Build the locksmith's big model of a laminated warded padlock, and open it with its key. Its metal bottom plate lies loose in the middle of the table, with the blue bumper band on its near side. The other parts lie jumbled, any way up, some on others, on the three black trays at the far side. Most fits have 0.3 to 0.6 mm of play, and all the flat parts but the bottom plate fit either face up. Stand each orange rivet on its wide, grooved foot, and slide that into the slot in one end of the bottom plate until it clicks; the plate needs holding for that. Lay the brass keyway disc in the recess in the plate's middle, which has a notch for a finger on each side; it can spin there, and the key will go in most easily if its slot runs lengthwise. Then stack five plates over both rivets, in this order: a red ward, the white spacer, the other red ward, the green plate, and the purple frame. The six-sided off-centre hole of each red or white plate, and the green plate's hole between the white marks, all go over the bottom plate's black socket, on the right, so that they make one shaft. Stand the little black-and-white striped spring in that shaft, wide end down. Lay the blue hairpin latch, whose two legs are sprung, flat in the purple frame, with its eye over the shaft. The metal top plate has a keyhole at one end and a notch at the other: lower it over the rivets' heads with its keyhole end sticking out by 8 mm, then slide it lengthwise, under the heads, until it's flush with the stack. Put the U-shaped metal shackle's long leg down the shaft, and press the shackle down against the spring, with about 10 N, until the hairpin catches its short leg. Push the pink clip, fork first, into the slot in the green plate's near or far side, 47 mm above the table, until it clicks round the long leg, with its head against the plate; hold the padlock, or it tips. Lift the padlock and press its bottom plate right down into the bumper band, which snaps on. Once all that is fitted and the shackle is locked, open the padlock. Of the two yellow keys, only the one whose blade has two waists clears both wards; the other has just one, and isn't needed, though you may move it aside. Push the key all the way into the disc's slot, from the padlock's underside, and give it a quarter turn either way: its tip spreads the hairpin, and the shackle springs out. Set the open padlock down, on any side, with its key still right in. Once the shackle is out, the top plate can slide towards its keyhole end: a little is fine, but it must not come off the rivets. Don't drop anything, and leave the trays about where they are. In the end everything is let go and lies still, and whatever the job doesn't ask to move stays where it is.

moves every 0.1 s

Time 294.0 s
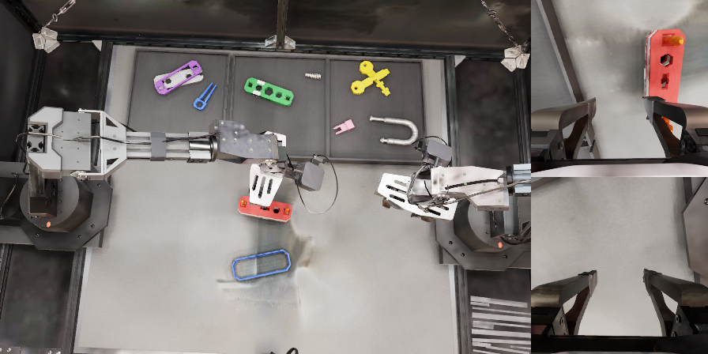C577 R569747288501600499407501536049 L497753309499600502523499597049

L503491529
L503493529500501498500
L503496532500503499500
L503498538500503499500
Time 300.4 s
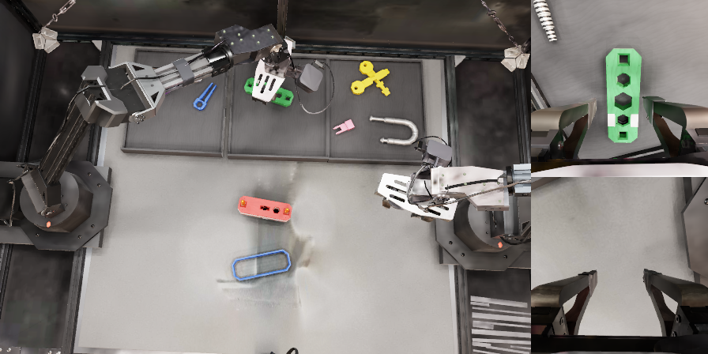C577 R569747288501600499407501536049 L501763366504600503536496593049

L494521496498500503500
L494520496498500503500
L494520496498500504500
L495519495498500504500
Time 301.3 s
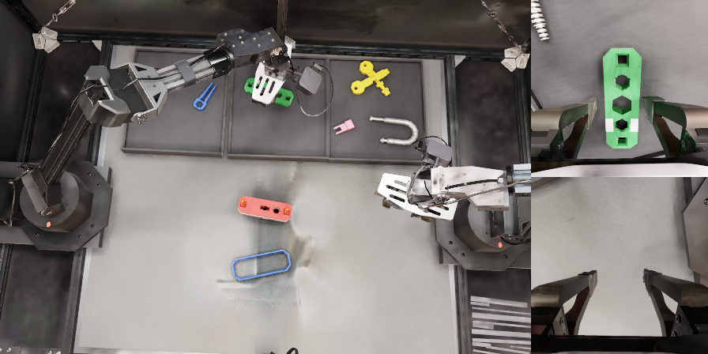C577 R569747288501600499407501536049 L500767366502600502536497593049

L496511497
L497506499
L498504498
L498502499
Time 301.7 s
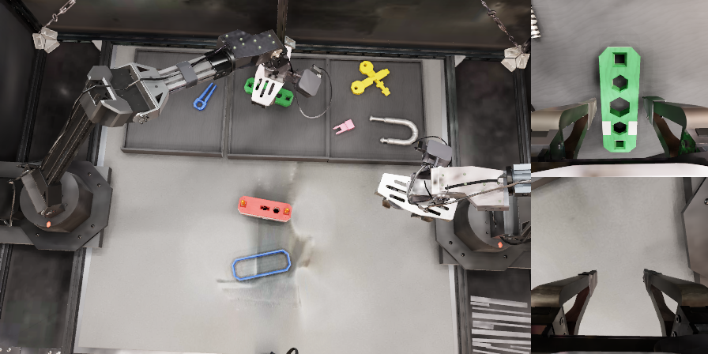C577 R569747288501600499407501536049 L500768365501600501536498593049

L499502499
L499502499
L499502498
hold
L499502499
L498501500
L499500500500499500460
L499499500500499500460
L500500502501500500464
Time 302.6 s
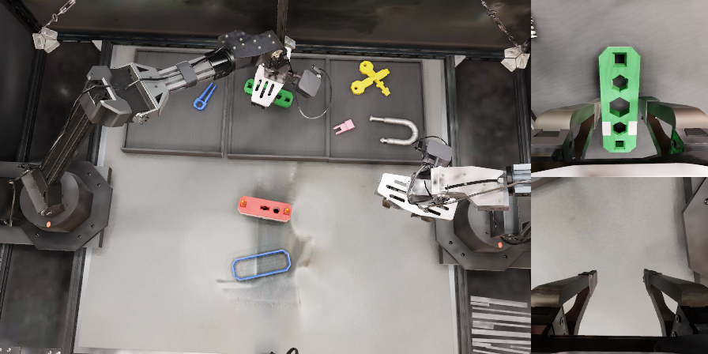C577 R569747288501600499407501536049 L499768365501600500536499593038

L499500501501500500464
L499500501500500500464
L500499502
L499500502
hold
L500476501
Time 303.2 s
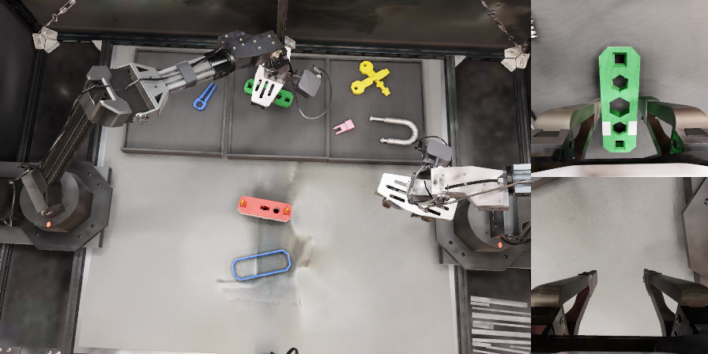C577 R569747288501600499407501536049 L499768364501600500536500593038

L500451501
L503447503502491498490
L506451504504483495490
L506462503504478494490
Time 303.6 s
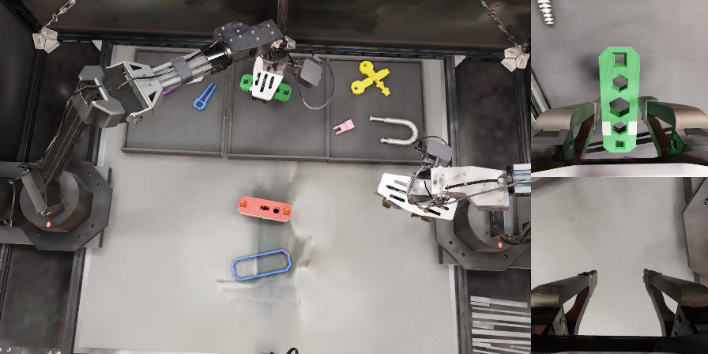C577 R569747288501600499407501536049 L498758364499600500523500597038

L506465501504478493490
L505468497503478494490
L505470494503478495490
L505473490502478495490
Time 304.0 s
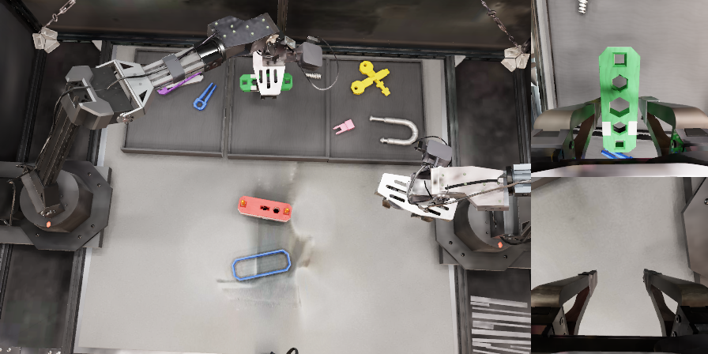C577 R569747288501600499407501536049 L498751363502600503494498600038

L506474485502479495490
L505477482501478496490
L505480480501478497490
L504483480500478497490
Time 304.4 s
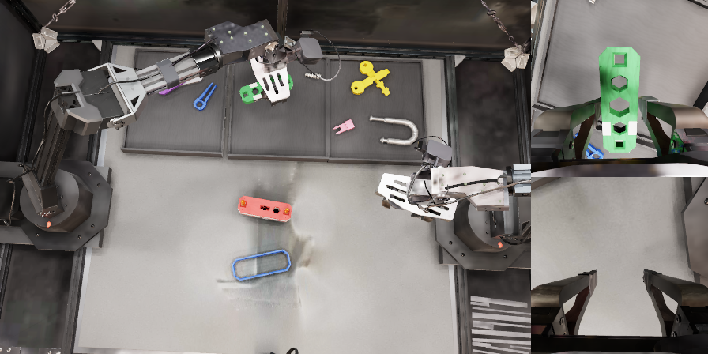C577 R569747288501600499407501536049 L498748357503600503465498594038

L504485480500479497490
L505486480500479497490
L504488479500478498490
L504489479500478498490
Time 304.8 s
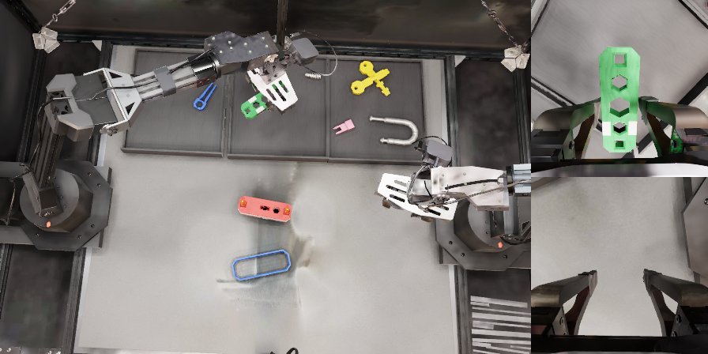C577 R569747288501600499407501536049 L497747350501600502440499580038

L505488479501478498490
L505489479500478498490
L504489479501479498490
L504490479501479498490
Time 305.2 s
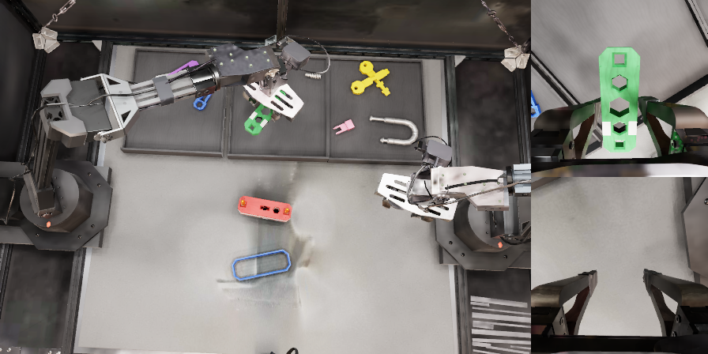C577 R569747288501600499407501536049 L497747342500600502419499559038

L504490479501479498490
L503491480501478498490
L504490479501478498490
L503490479501479498490
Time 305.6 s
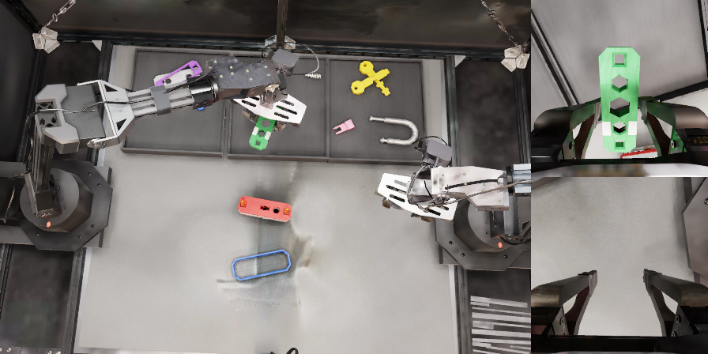C577 R569747288501600499407501536049 L497746334499600501406499533038

L503491479501479499490
L503490480501478498490
L502492480501478499490
L503492480501479499490
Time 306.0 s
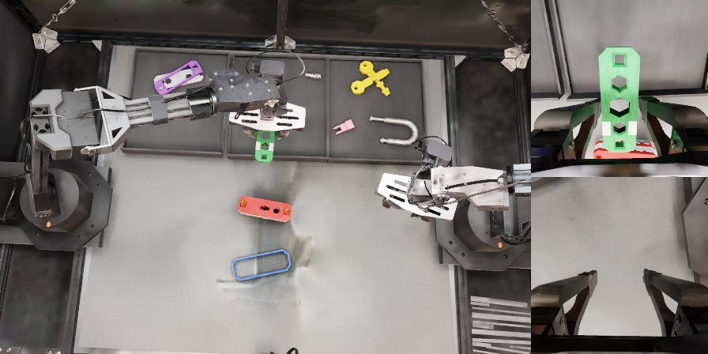C577 R569747288501600499407501536049 L498746327498600501400498505038

L503492478501479499490
L503492478501479498490
L502492479501479498490
L502492479501478498490
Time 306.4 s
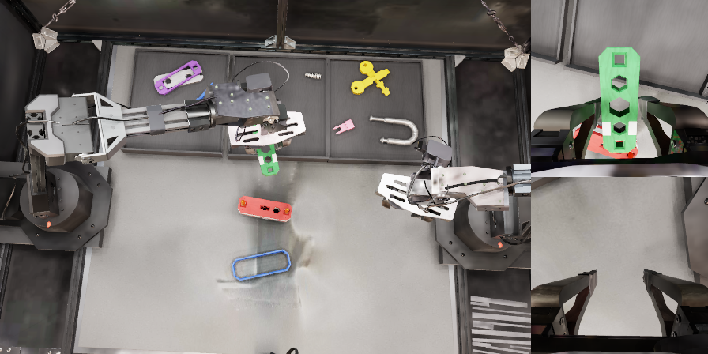C577 R569747288501600499407501536049 L498746319498600500403498476038

L502492479501478499490
L502493479501478499490
L502494478501479499490
L502493479501479499490
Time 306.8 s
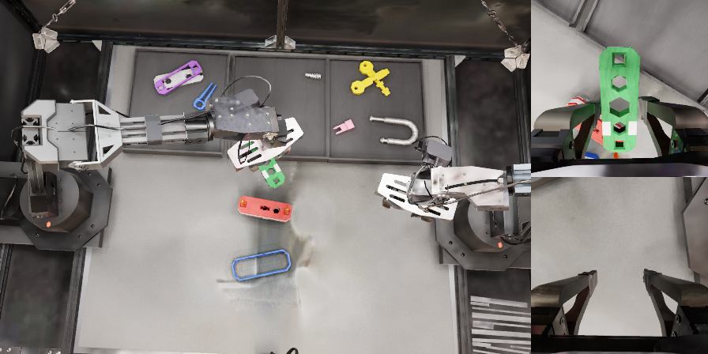C577 R569747288501600499407501536049 L498746312497600500414497449038

L502494479501479499490
L502493479501478498490
L502494478501478498490
L502493478501479498490
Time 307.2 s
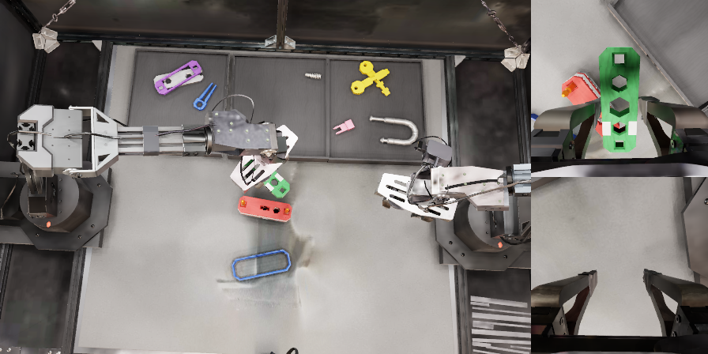C577 R569747288501600499407501536049 L498745305498600499432498426038

L501495478500478499490
L501495479501478499490
L501495478500478499490
L501496478500480499490
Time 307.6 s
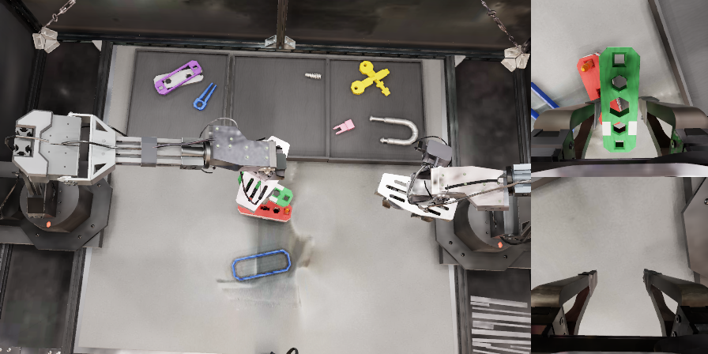C577 R569747288501600499407501536049 L499746298498600499456498410038

L501497481501483499490
L501496485501487499490
L500498489501490499490
L500501492500492500490
